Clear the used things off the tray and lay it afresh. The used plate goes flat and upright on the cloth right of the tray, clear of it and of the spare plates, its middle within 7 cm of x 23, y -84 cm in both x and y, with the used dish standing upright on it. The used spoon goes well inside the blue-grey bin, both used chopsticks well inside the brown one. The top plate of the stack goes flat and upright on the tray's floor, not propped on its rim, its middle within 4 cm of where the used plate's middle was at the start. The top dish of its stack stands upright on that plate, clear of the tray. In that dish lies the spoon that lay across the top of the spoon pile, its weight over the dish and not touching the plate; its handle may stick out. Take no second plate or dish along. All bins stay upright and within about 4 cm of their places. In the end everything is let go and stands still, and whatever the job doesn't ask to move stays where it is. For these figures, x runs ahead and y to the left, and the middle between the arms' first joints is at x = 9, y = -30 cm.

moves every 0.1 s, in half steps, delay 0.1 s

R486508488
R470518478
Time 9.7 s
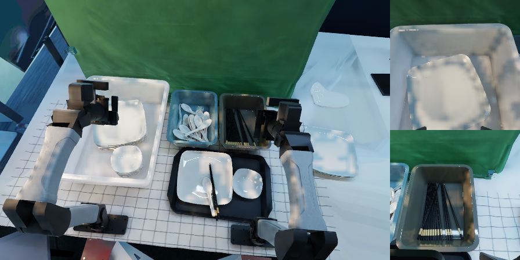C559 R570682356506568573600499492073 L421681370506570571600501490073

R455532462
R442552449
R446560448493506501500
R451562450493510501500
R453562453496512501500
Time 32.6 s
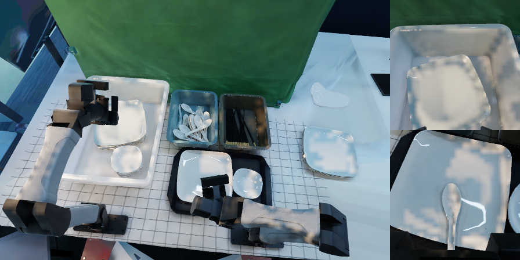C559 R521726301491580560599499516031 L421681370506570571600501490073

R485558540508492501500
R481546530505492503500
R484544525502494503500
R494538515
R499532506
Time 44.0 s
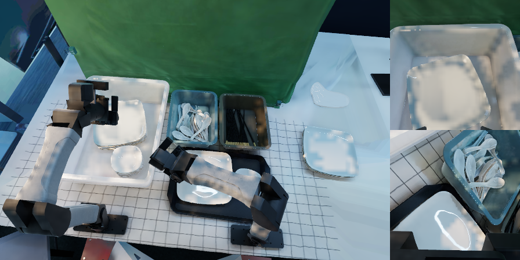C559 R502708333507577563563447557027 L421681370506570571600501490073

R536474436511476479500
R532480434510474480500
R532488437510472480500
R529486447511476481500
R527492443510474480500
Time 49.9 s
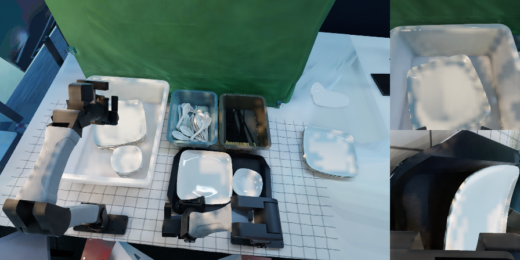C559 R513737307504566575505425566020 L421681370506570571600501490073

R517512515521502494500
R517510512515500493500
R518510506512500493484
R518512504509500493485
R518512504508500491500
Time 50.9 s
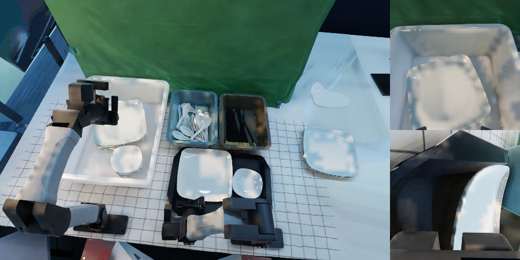C559 R513738309504559581505419559002 L421681370506570571600501490073

R506476498515500493498
R500468497515498493498
R497462492517500492498
R493454491519500492497
R494450482522500493497
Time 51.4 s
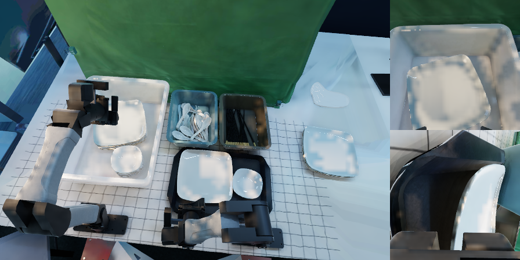C559 R512736306504555583505417555003 L421681370506570571600501490073

R498448478524500491497
R504442479525498490496
R506436482527498489496
R514420492525498490495
R517410499523496487495
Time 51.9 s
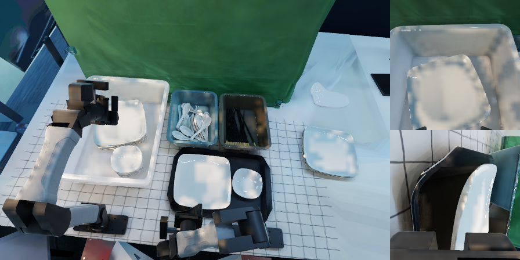C559 R510731299504550587507413549005 L421681370506570571600501490073

R522402508521492488495
R521392511520490490495
R518388514518490494495
R515388513518488491495
R511414514515490490495
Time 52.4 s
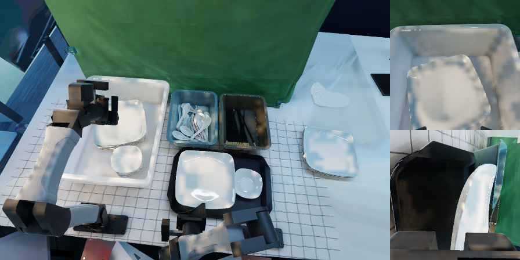C559 R512721298503546589505411546005 L421681370506570571600501490073

R507434512515492490495
R505452513514494492495
R501458512512494493495
R500460510512494493495
R500460510511494494495
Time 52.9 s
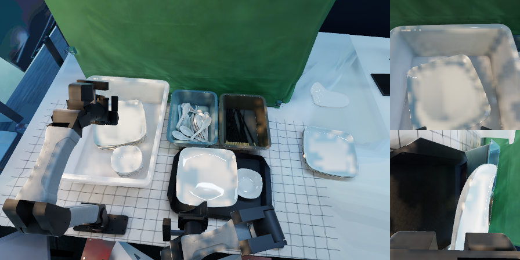C559 R514716299503544590503410544005 L421681370506570571600501490073

R500464510511494494495
R501472507506496495495
R501482504505498496495
R501492502
hold
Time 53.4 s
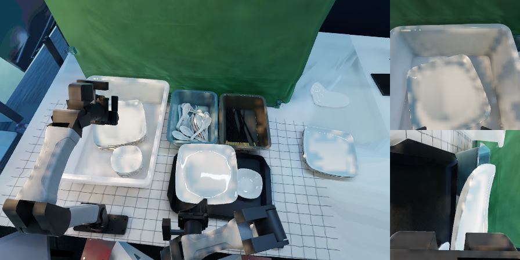C559 R513711300501539592501408539005 L421681370506570571600501490073

hold
R502504499
R500504500
R500504500
R500504500
R500504500
R500504500
R499504498
R499504498
R520498512498506501495 L497502500500504503500
R538492526498512501495 L497506500498508507500
R559484543500520500495 L494510499494516512500
R575482553500526497495 L493516498492524519500
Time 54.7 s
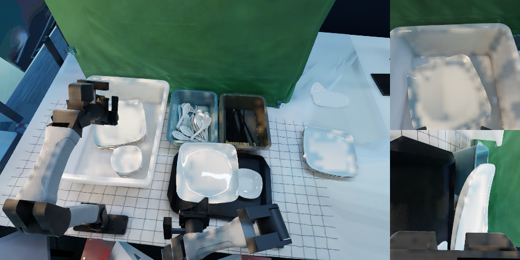C559 R515709302503539592503408539005 L420681370506570571599503489073

R567486547501522494495 L493518498491524517500
R571486541501520492495 L493524498488530520492
R575484540503520490495 L491528495484534522492
R568486538503518490495 L491526495486530521500
R575488538503520490495 L488526494486534524500
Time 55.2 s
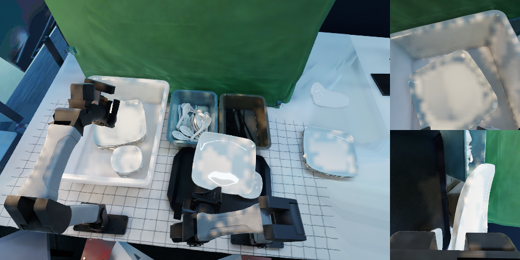C559 R528706310517540590511409539005 L419683370508573568595514474064

R578488535505522491495 L485526494485538527500
R561494526504518492495 L488522494486532521500
R565496525504526492495 L486524495484532522492
R573498524504534492495 L485524494486536524492
R564498521504528492495 L489518496486530518500
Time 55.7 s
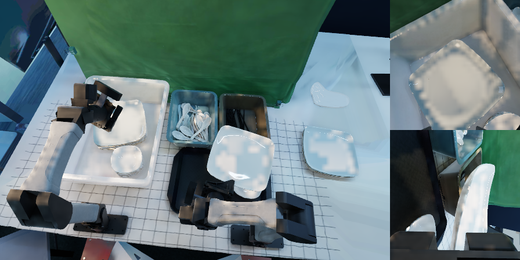C559 R540704316532540586517409537005 L417687370509578562586526455057

R575498515502532493495 L486518495488532520500
R581498513502534493495 L486520495486534524500
R571500510502530493495 L488516497488530520500
R583504506501534492495 L486520495486532521492
R584506503501534492495 L485520497486536524492
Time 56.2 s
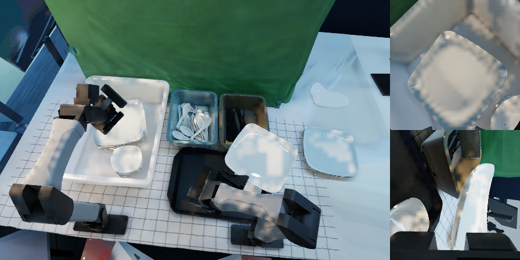C559 R554704319552540575525409532005 L415691369509582556572533439055

R570506501501528492495 L488518497488530520500
R574510498501534494495 L485522497486532524500
R575516495502536496495 L483524495485536527500
R558514496502526496495 L485520494487530523500
R560518489503530498495 L484526492484532525492
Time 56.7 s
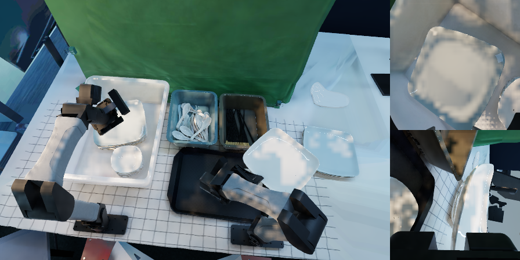C559 R571706318572540557531408525005 L413693370508586550552539424050

R559520484503534500495 L481532492482536529492
R570528476502544503495 L477540490479540534494
R577532465500550503495 L475544487478542537500
R572538459500550503495 L473546485477542539494
R568542454499550506495 L474546483477542539500
